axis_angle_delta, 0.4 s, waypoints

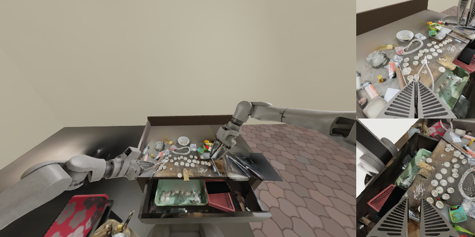R 443 -180 114, -25 43 -87, 87 50 0, 26. L 399 187 109, 48 -51 -71, -73 -69 0, 3. Base. Camera 50 32 661, 84 0 -55, -1 -100 -2

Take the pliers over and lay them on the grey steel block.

right position: 0.0 0.0 0.0; rotation: -0.04 0.13 -0.99 0.2; gripper: 2.7
left position: 0.1 -0.1 0.2; rotation: -0.52 -0.22 -0.83 0.2; gripper: 0.0
base: 0.0 0.0 0.0
